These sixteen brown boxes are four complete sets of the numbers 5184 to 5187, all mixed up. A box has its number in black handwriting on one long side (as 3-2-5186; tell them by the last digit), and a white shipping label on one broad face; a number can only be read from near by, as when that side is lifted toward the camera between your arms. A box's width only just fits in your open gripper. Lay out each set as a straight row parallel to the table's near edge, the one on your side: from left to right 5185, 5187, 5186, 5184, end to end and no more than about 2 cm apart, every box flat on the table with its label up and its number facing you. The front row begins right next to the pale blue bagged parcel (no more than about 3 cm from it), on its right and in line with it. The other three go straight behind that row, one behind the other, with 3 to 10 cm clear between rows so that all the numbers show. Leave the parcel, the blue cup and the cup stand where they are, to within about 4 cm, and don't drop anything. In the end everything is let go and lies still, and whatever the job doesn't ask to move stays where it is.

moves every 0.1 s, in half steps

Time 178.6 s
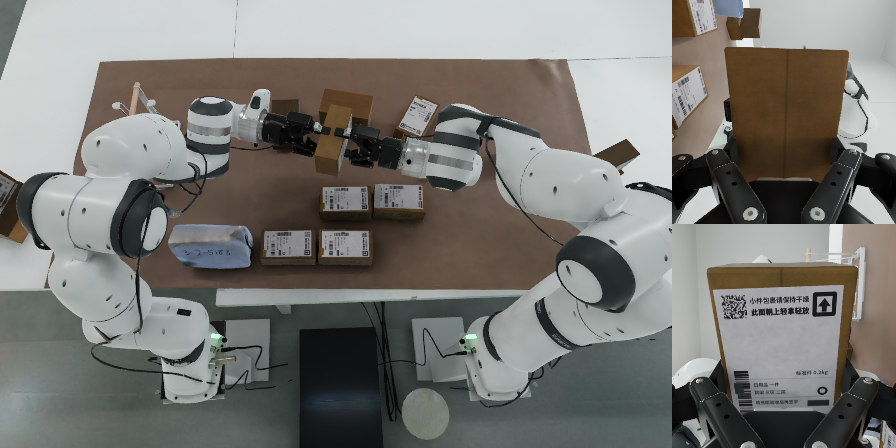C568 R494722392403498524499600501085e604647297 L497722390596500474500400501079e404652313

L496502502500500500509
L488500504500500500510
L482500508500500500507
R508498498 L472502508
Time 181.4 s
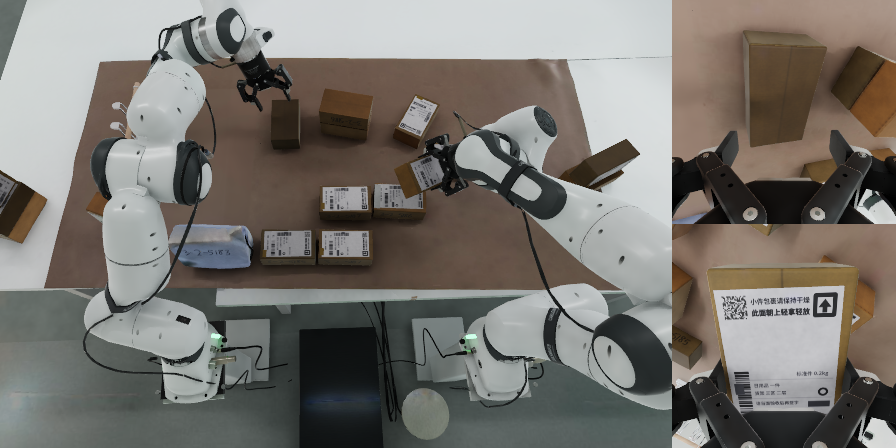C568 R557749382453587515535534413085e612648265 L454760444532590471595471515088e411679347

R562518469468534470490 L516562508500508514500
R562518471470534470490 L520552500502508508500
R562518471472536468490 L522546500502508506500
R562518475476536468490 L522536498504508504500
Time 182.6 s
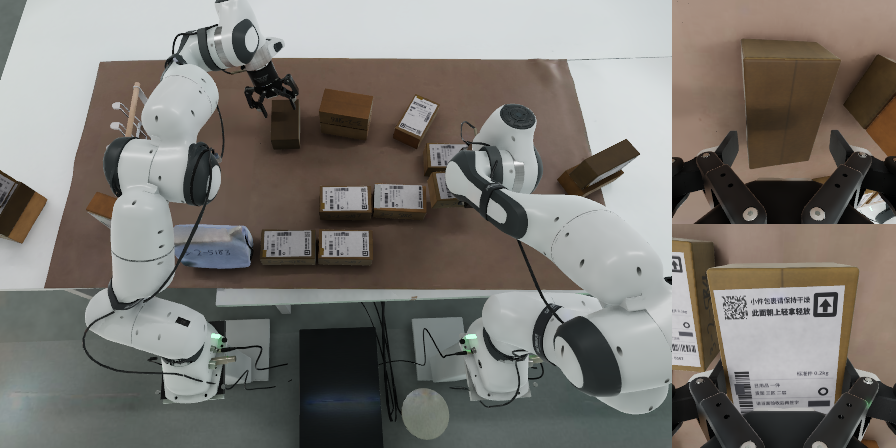C568 R580761376494600505505505400085e600649264 L457768444526592470596476512088e414682349

R508508490490512492490
R508508492490512494490 L494496504
R504506494490510496490 L494494504
R500508496490508496490 L498494502
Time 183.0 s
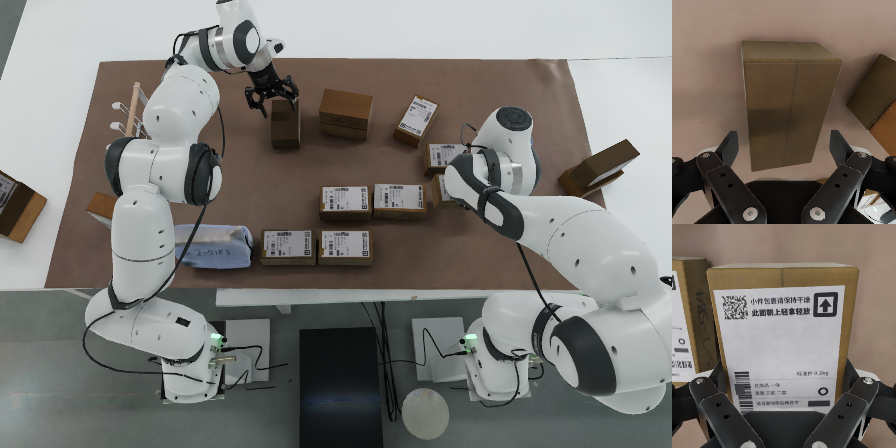C568 R582762375498600504502504400085e599649264 L456769444526592470597476511088e415683349

R498510496492508496490 L500494502
R496510498492506498490 L500494500
R494506498492506500490 L500496500
R492502502492504500490
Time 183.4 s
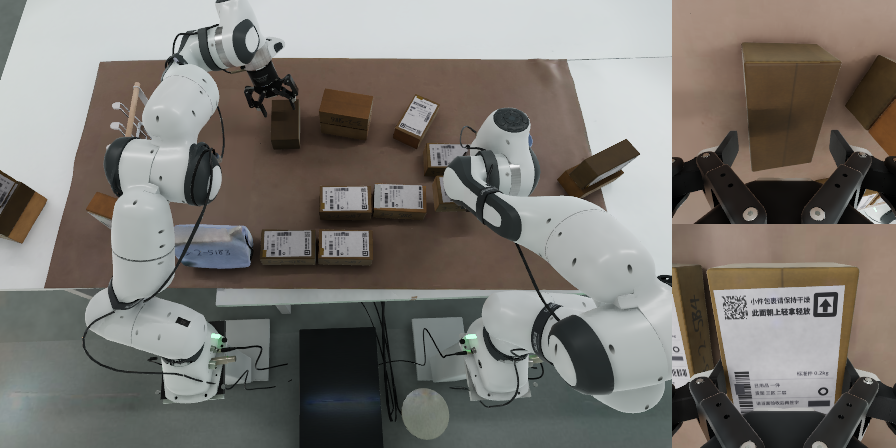C568 R583763374500600503500503400085e599649264 L456768445526592471597476511088e415683349

R492500504494504500490
R490500504494504500490 L502498496
R490498504494504502490 L502498496
R490498504494502502490 L504498496
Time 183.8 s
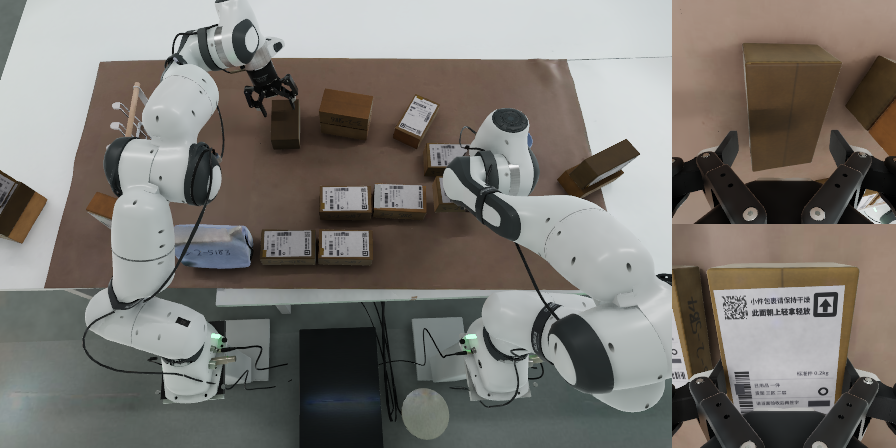C568 R583764374500600502499502400085e599648265 L456768445526592471596476511088e414683349

R490496504 L502498496
R492494504 L502498496
R494496504
hold
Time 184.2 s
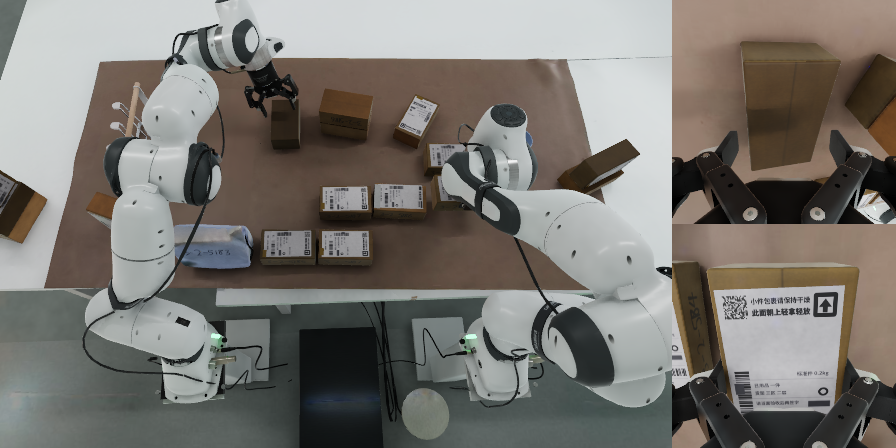C568 R582764375499600500499500400085e599648267 L456768444526592470596476511088e414683349

hold
hold
R502498496
R502498496
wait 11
R502510496500502500490 L500500502
R500524496500504498490 L500500506
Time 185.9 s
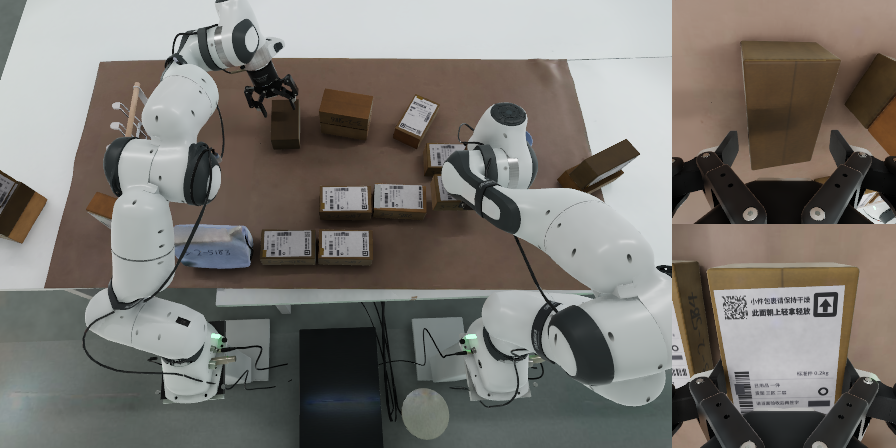C568 R582764375499600500499500400085e599648267 L456768444526592470596476511088e414683349

R500538496 L500512502
R498550500 L500524498
R496558506 L500534494
R492566510 L500544492
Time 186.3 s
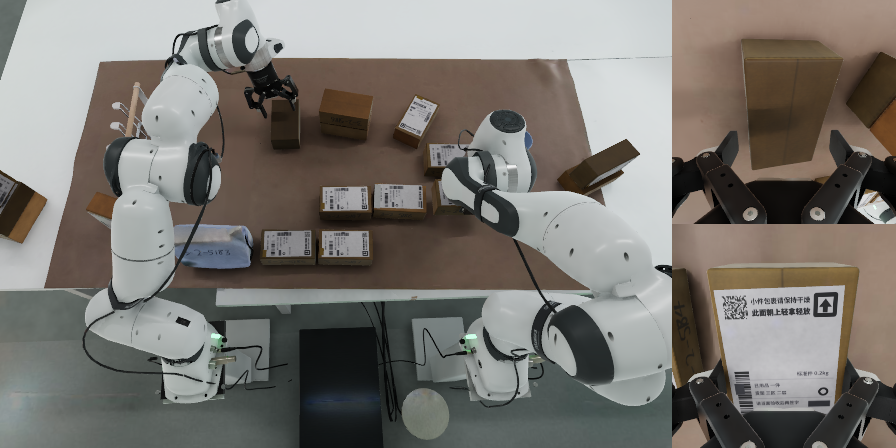C568 R583768373500600500498500400085e599648268 L456769444526592470596476511088e414683349

R490568512 L504544494
R488566514 L508540498
R488560514 L516530500
R490552516 L522522504
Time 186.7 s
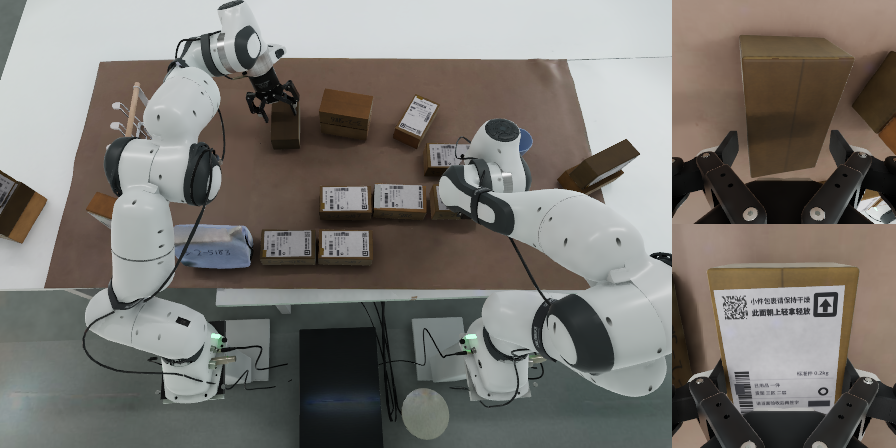C568 R583774373500600500498500400085e599647272 L457772442526591469596476511088e415683349

R490544516 L526520506
R492540514 L528520508504502504500
R492536514 L526522508504502506500
R492534512 L524524510504500508500
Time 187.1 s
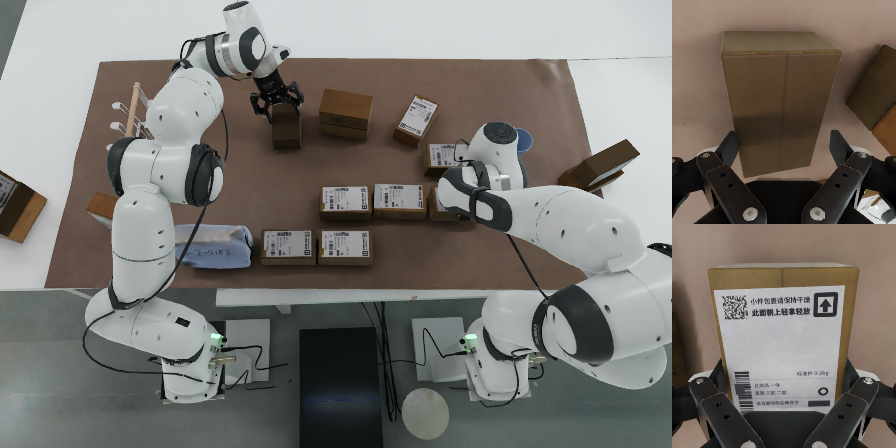C568 R583777373500600500498500400085e599647275 L460773441526591468597476509088e416683349

R492528512 L520528512504500510500
R492526512 L516532512504500510500
R492522514 L512536514504500510500
R492522514 L510538514504500512500
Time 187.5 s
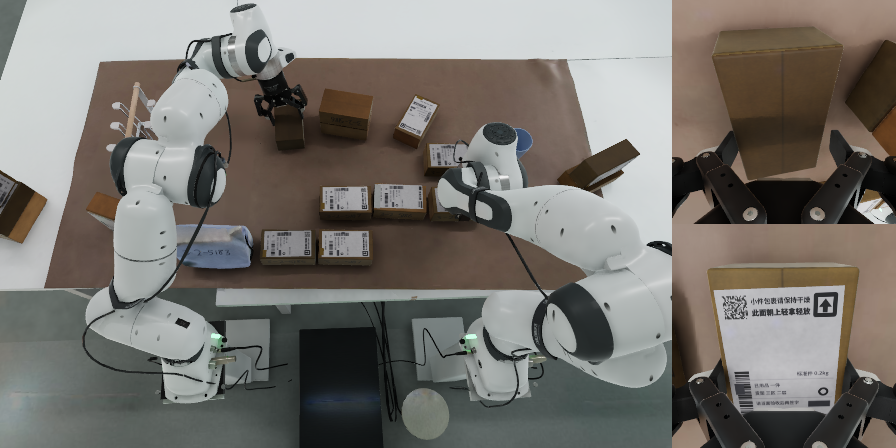C568 R583778373500600500498500400085e599647276 L462774440523592468597478508088e417683349

R492522514 L508538514504500516500
R494520510 L508536516504502520500
R496516508 L508530516504504524500
R498508506 L506526518504506528500
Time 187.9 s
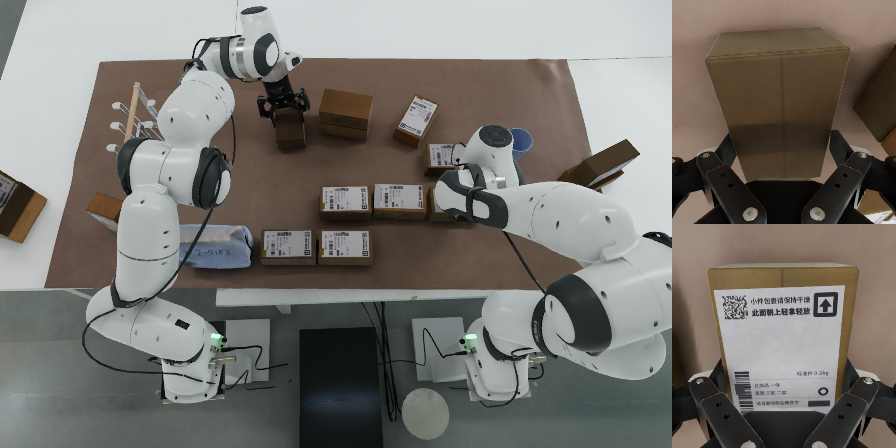C568 R582781374500600500497500400085e599646279 L463777440516593468599485506088e419685349

R498500506 L502524514502506530500
R498498506 L498524514502506530500
R498498504 L498522514502504524500
L500518516504502516500
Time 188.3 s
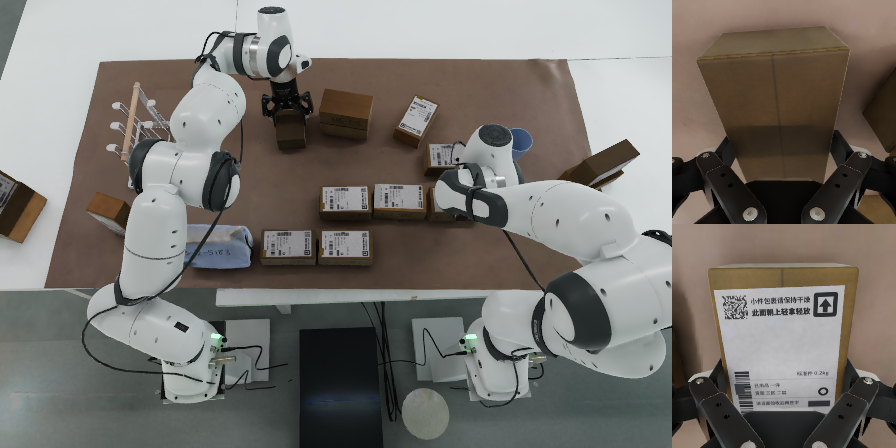C568 R582781374500600500497500400085e599646280 L463778440504594468600496502088e423688350

L500516516504500510500
L498514514502500508500
L496514512502498506500
L498514512502498506500
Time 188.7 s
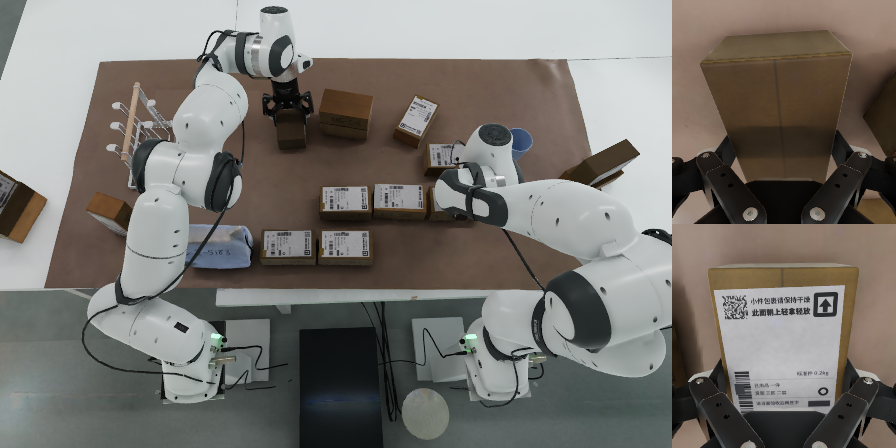C568 R582781375500600500497500400085e599646280 L463778440503595468600498502088e424690350

L498514510502500506500
L500510506
L502506504
hold
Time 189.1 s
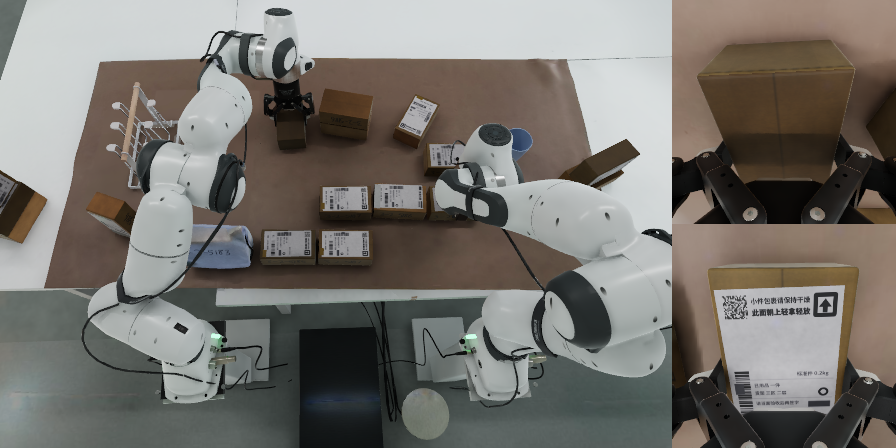C568 R582781375500600500497500400085e599646280 L463780441500595469600500502088e425692351

hold
L498496500
hold
hold
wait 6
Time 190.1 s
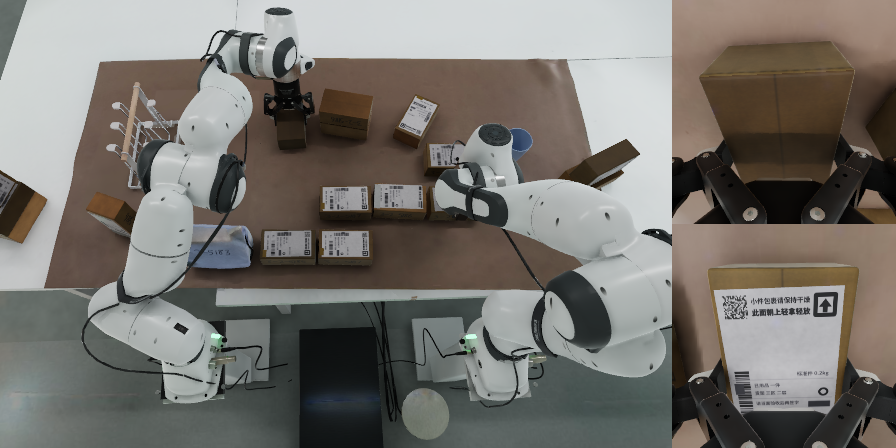C568 R582781375500600500497500400085e599646280 L463780442500595469600500502088e425692351

R500498498500500500514 L500498498500500500460
L500498498500500500460
R500488498 L500490498500500500460
R500480498 L500486496500500500460
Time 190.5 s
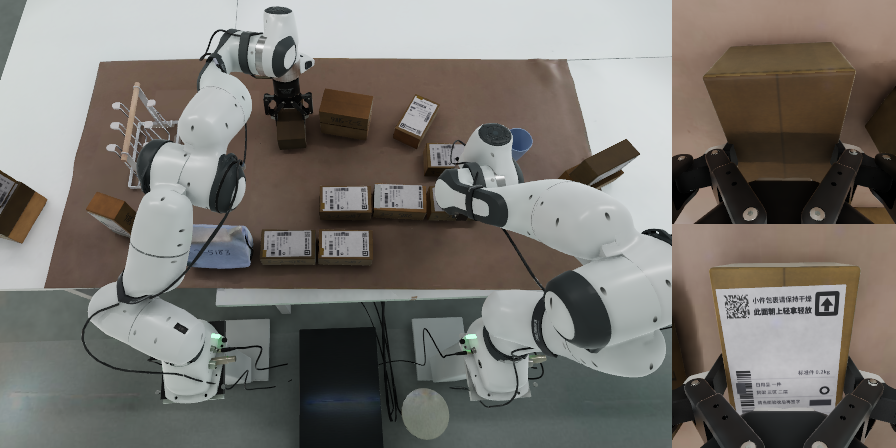C568 R582780375500600500497500400089e599646280 L462779442500595469600500502079e425692351

R498464496498498502500 L502468496500498496460
R498450496 L502452496500498494460
R492434498500490508500 L504426494502496486490
R488424500500484512500 L508408492504496478490
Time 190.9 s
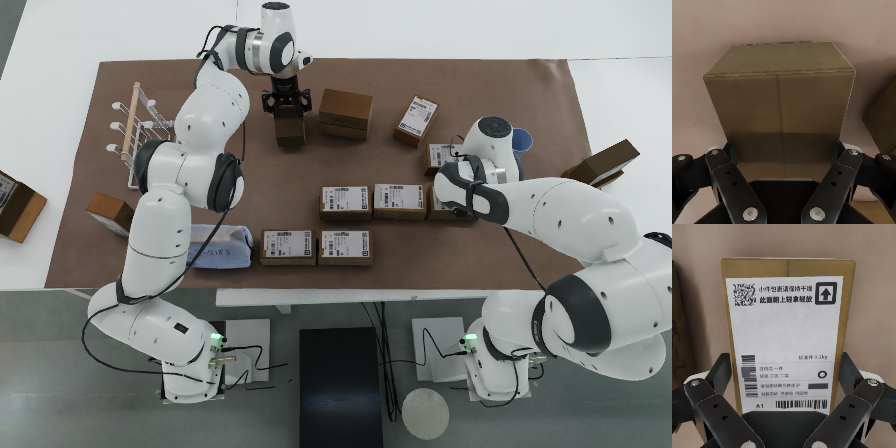C568 R581776376500600499499499400089e599646278 L462775443502595470600499503079e424689350

R478420500500474520500 L514394488506494466490
R464422500500466528500 L516388478505492456490
R450426501500460536500 L516390472507492448490
R442432501500456540500 L516396468511490444490
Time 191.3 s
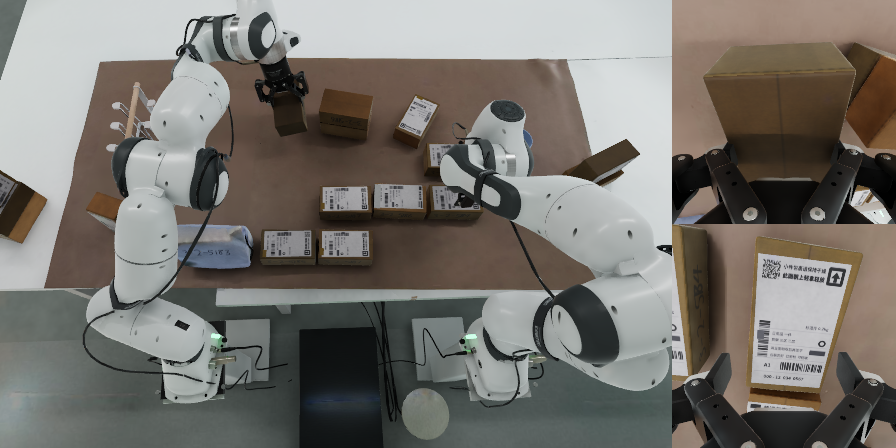C568 R577766378491600498514499401089e601647274 L464759443521594473598480507079e418680346

R440434503501454542500 L521408458513490442490
R438434505503452544500 L529420446513490444490
R436434507505452544500 L539438430513490444490
R434436507507454546500 L545452417515488444490
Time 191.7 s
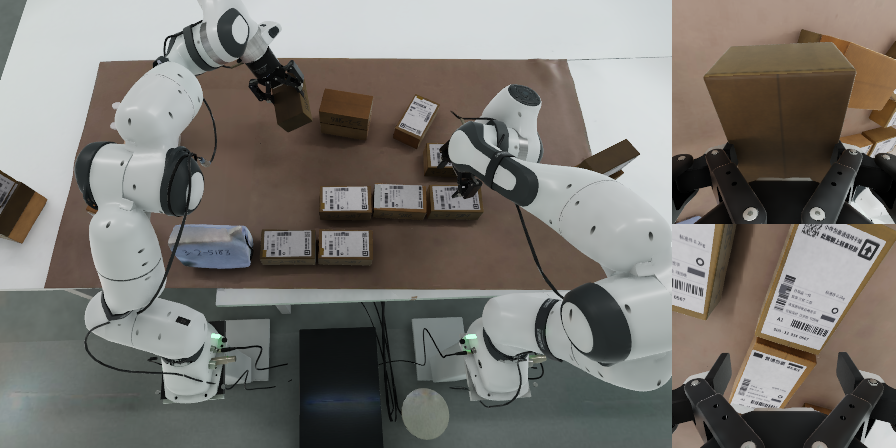C568 R570757380476597495536504407089e604646274 L468747438547586480588454510079e411667336

R434438509509454546500 L549466407515488446490
R434442511511454546500 L549476399517486448490
R448458507506466536500 L531484418514488464490
R446460511508468536500 L529484418514486464490
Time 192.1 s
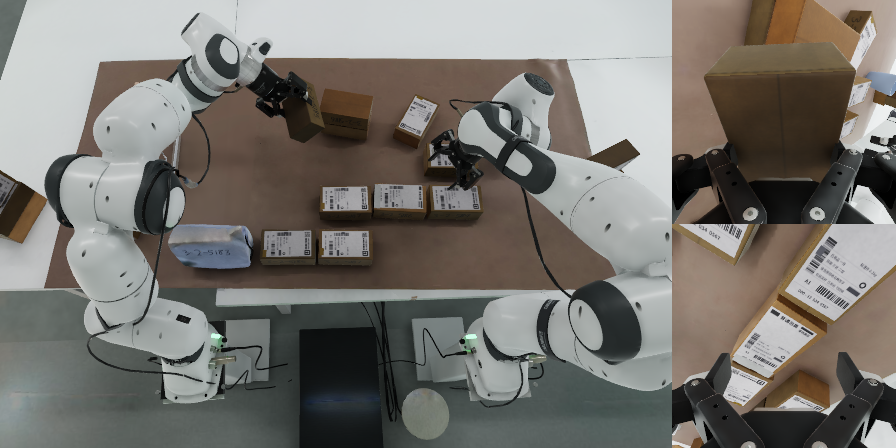C568 R564749381462592493552515416089e607646275 L476744427567573486574434511079e408658324

R440462513508466538500 L531480420516484460490
R448470511506472534500 L523482440514486468490
R444468515508470536500 L523482432516486466490
R438466519512466540500 L527474428516484462490
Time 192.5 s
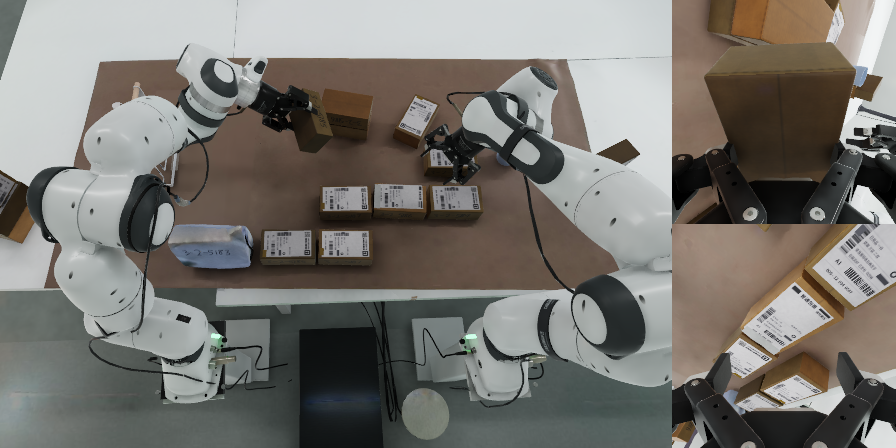C568 R558744382453588491561525424089e608646277 L482742418580559492560421510079e406654316

R446472517510472536500 L519476444514486470490
R442468519512472538500 L519472438516484468490
R438466521514468540500 L523462436518482464490
R428460523519464546500 L529448430519478456490
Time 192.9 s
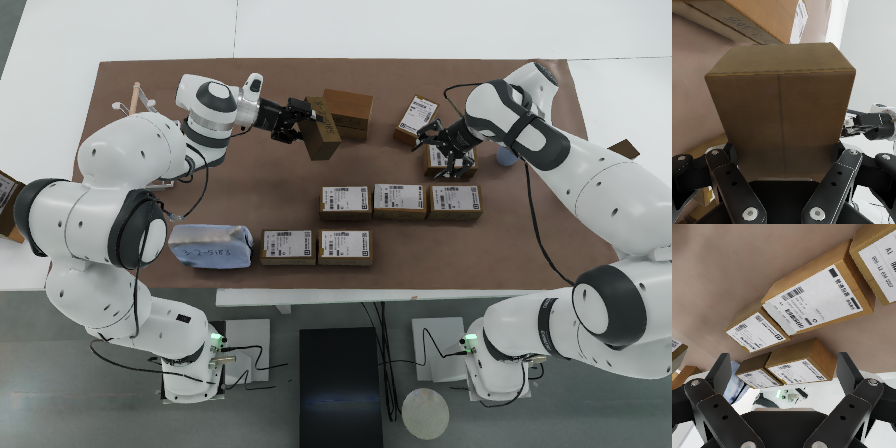C568 R551740384443581489566539436089e608646280 L488739410590543499543410508079e405651308

R426458525521464548500 L529444422519478456490
R444468523516474538500 L515456438514482470490
R444468523518474538500 L513448438514484468490
R438464523521474542500 L517438438514484464490
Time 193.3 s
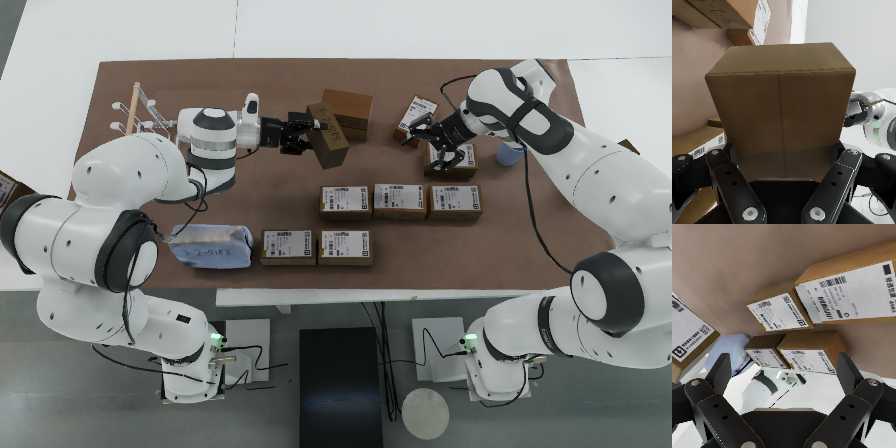C568 R544736387433573487568554450089e609646285 L493733401596525508525403505079e404648300

R430456525525470548500 L521434440516482460490
R428454529529470548500 L521440438516482462490
R428454531531470550500 L513450448514484470490
R428456533531472550500 L505458456510486476490
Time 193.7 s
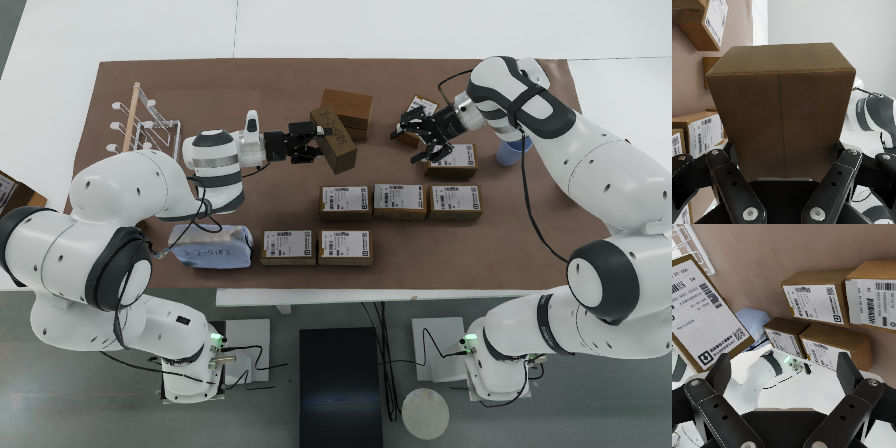C568 R534730389422561485562572468089e608646289 L498726393599506514506400501079e404647294

R428456533533474550500 L498468472508488486490
R430456535535476550500 L492476484506490492490
R430454535535480550500 L490482492504492496490
R432454533535482550500 L490484496504492496490
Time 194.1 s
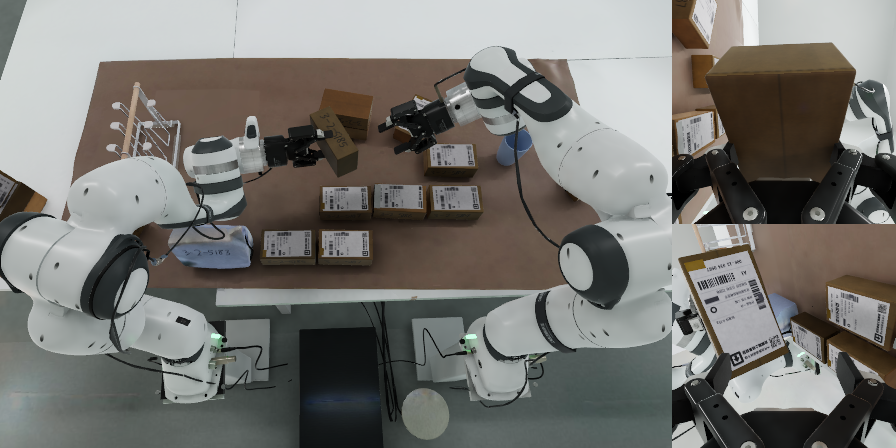C568 R525724392413546482549586487089e606646295 L498724391599503516503400499079e403647291

R432458529533486544500 L490484496504492496490
R434462525528488540500 L490486496504492496490
R452472521520494530500 L492488494502494498490
R454478517514496524500 L494492494
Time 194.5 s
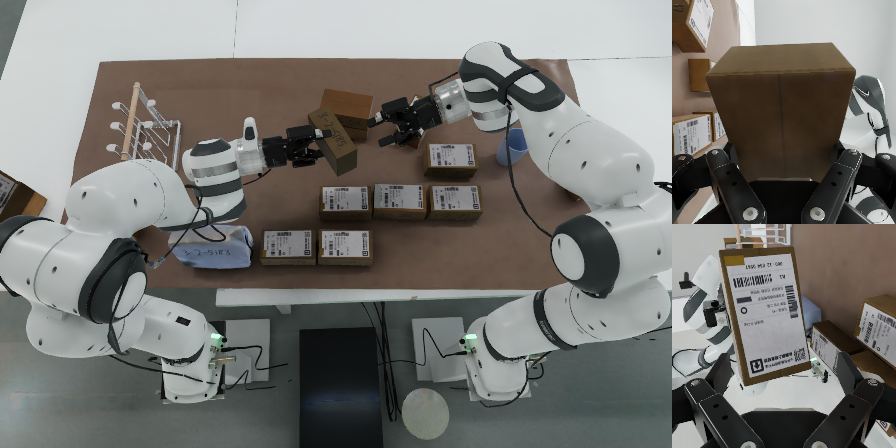C568 R517720393409536481537593500089e605647299 L498723391598501518501400498079e403647290

R456482515512498520500 L496494496
R454482511510500518500
R456486511508500516500 L500502504
R460490510506502514500 L500504506
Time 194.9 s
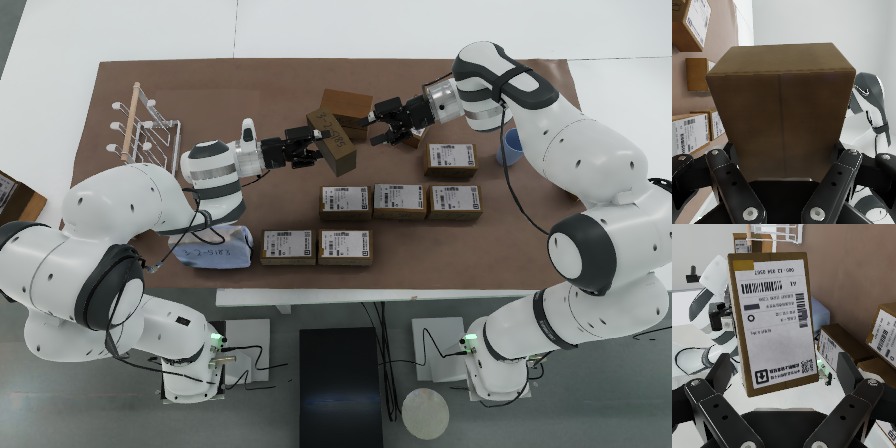C568 R512719393408533480533594504089e604647301 L497722390598501519501400498079e402647288

R464494512506504512500 L500506506
R468496514506504510500 L502504506
R474496516506506510500 L502504506
R474496518506506510500 L502502504
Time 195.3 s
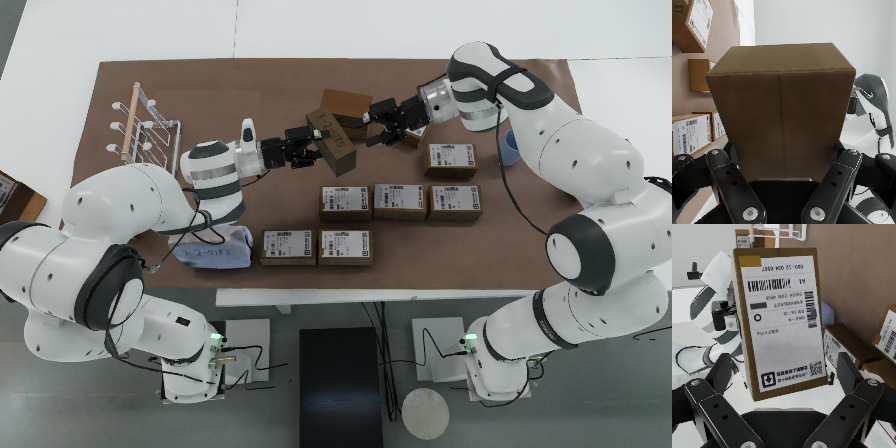C568 R509718392408533479533594504089e603648301 L497722390598501519502400498079e402647288

R472498518506506510500 L502502504
R474498518506506510500 L502502504
R476498518506506510500 L502502504
R482498520506508510500 L502502504
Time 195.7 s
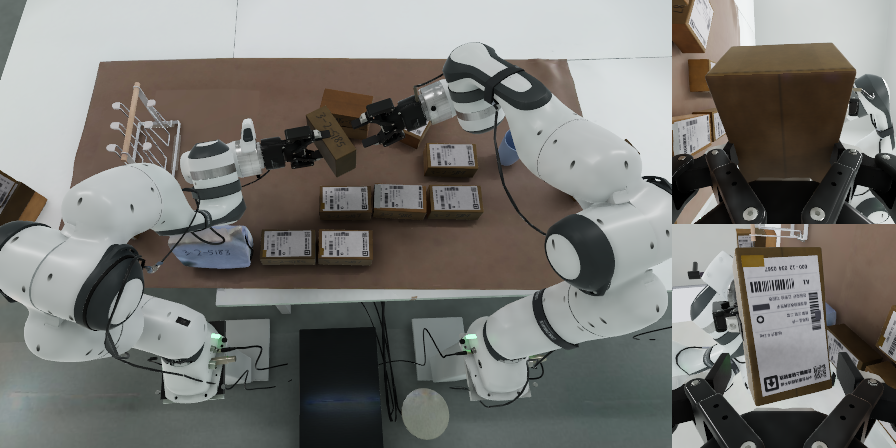C568 R508718391408533479532594504089e603648301 L497722390598501519502400498079e402647288

R484498520506508510500 L502502504
R486498520506508508500 L502502504
R486500520506506508500 L502502504
R490500514504504508500 L502502504
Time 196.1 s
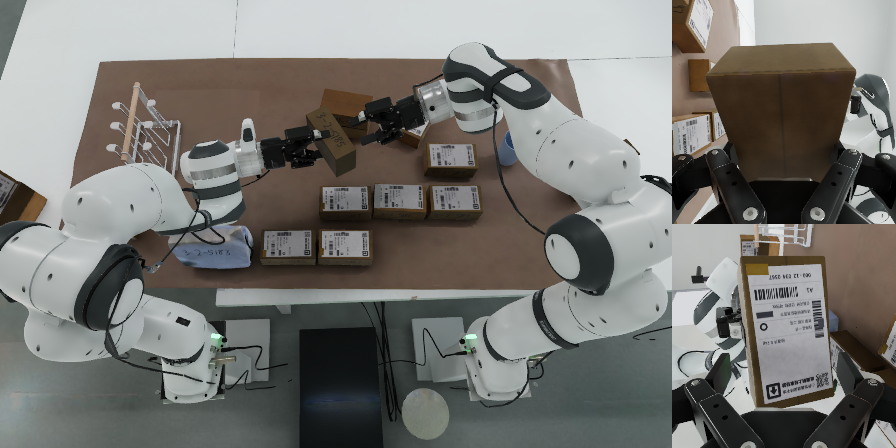C568 R506718393407531481531595505089e603648302 L497722390598501519502400498079e402647288

R494502510502504506500 L502502504
R498502506 L502502504
L502502504
hold
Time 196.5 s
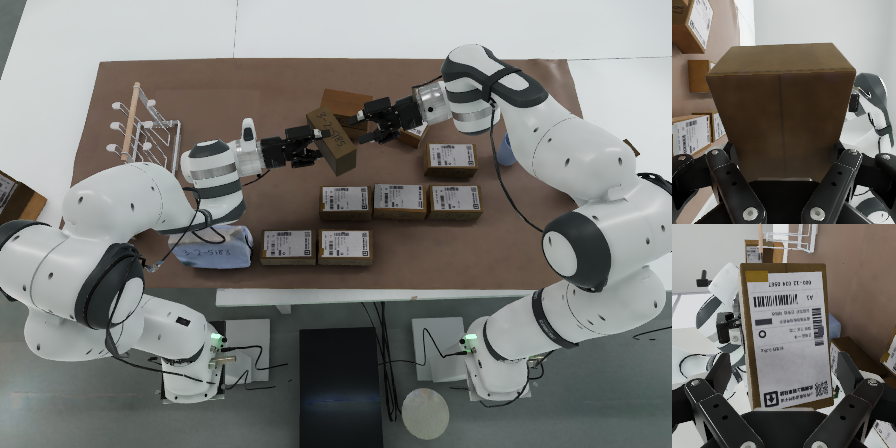C568 R505718394406529482529596505089e602648303 L497722391598501519501400498079e402647288

R502496498
R502496498
R504496498
R504496498
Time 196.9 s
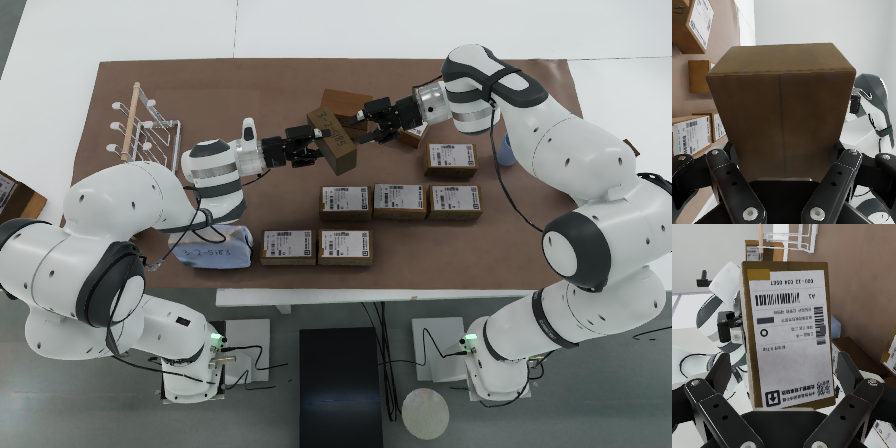C568 R506718394406529483529596505089e602648303 L497722391598501519501400498079e402647289

R502496498
R502496496
R502496496
R502496496
R502496496
R502496496
R502496496
R502498496
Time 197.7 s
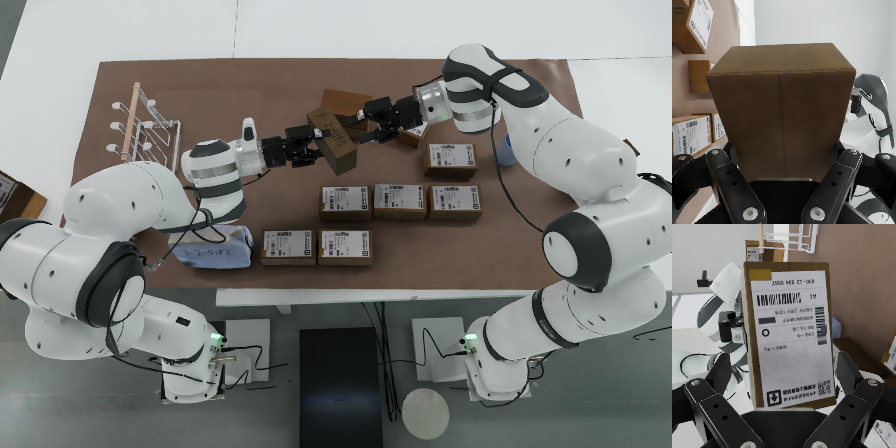C568 R506718394406529483529596506089e602648302 L497722391598501519501400498079e402647289

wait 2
R502502496
R502502496
R504500496498498498500
R504496496496498496500
R490496492496498496500
R478498490496498496500
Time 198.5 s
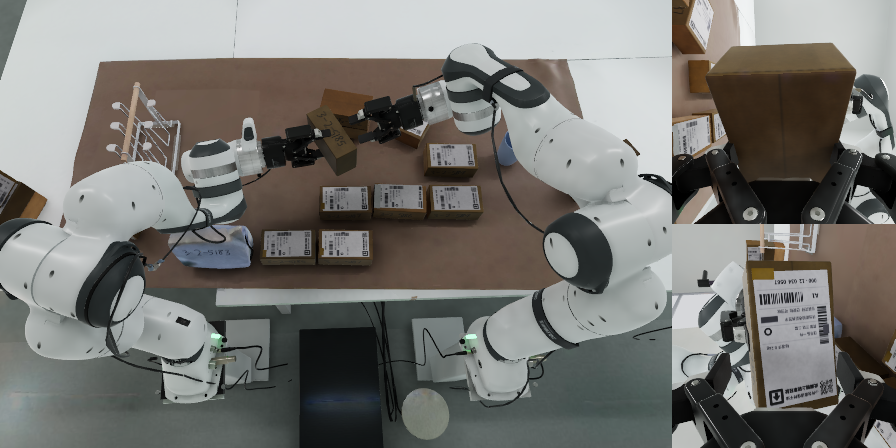C568 R505717394406529483528596505089e602648302 L497722391598501519501400498079e402647289

R466500488496498496500
R458500491
R462506496
R468510502
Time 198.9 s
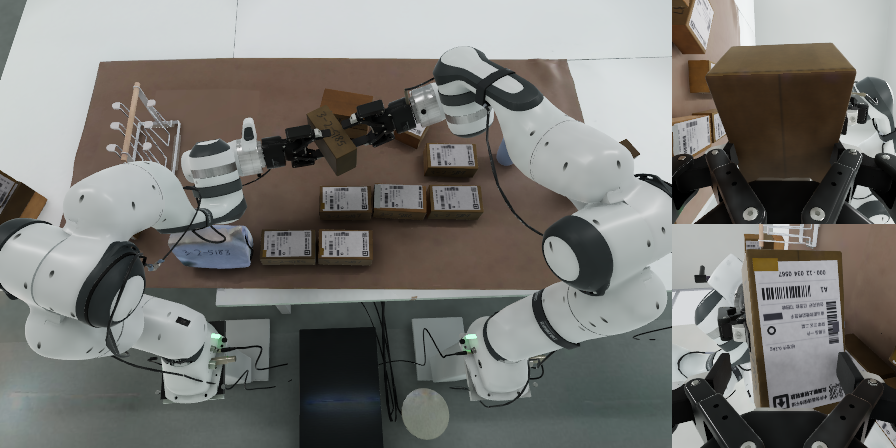C568 R501718391407530481529595506089e602648302 L497722391598501519501400498079e402647289

R478520506
R486530510
R490542510
R490550512
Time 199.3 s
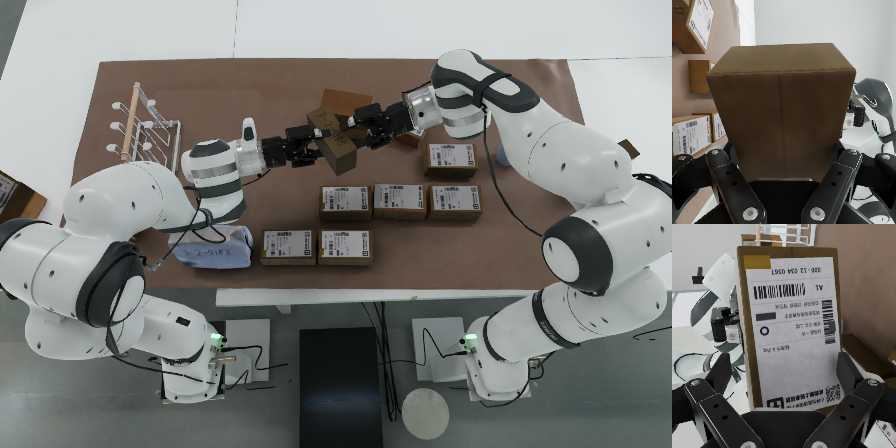C568 R500720390407530481530595504089e601648302 L497722391598501519501400498079e402647289

R488550512
R486548514500500504500
R482540514500500510500
R480534514500500516500
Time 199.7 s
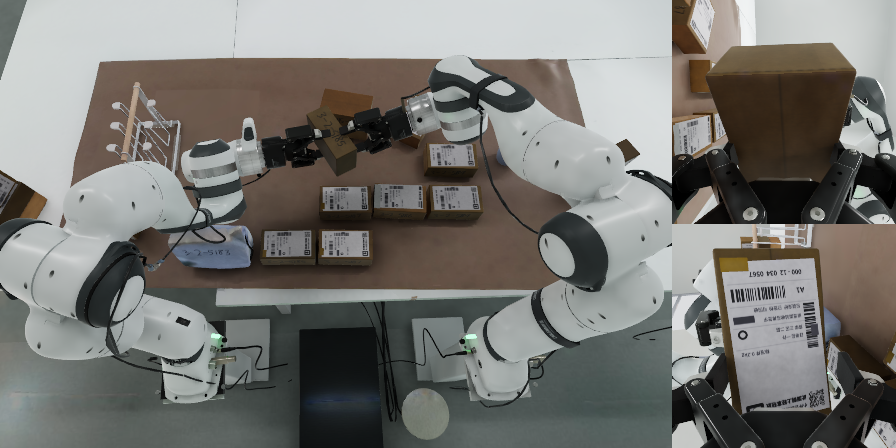C568 R500724391406528482528596503089e600648304 L497723391598502519502400499079e402647289

R478528510498498522500
R478528506496498528500 L502496498
R478524506494496530500 L502496498
R480520506494496528500 L502496498
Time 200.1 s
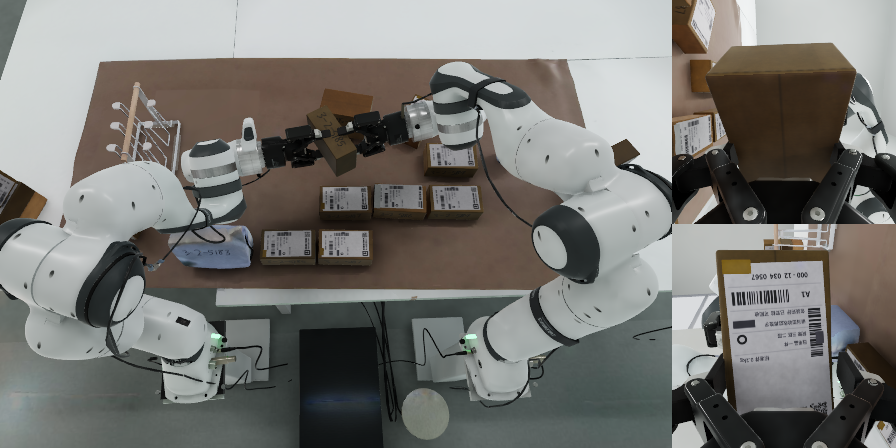C568 R497724390403515483516599501089e599649307 L497723391598502519502400499079e402647289

R480510506496496526500 L502496498
R478502506496496524500 L502496498
R480494508498498518500 L502496498
R482488508498498516500
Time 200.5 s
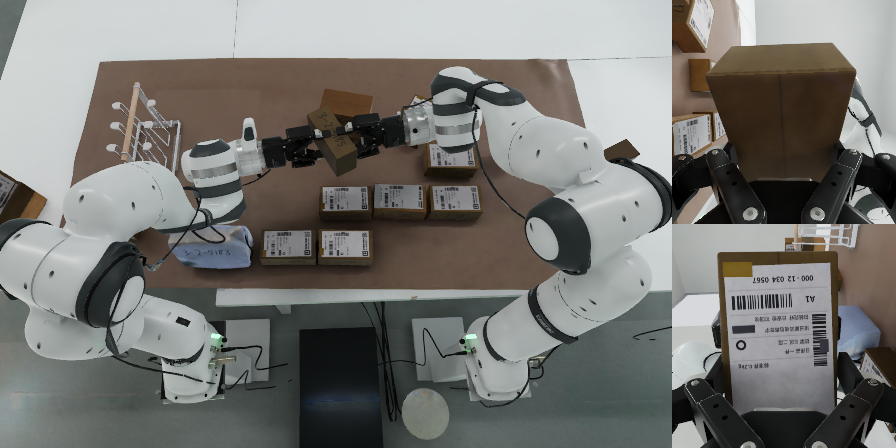C568 R495723390402506482506600499089e598651310 L498722391598501519502400498079e402647289

R486492508500498510500
R488496508500496508500
R490500508500496506500
R490502508502496506500 L498502502
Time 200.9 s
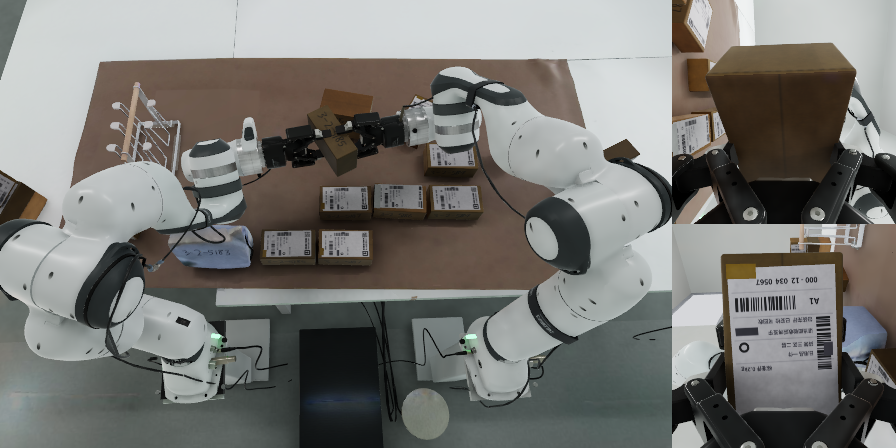C568 R495722390402504482504600498089e598651311 L498722390598501519502400498079e402647289

R490502508502498506500 L498502502
R490502510502498506500 L498502502
R492504510 L498502502
R492504510 L498502502
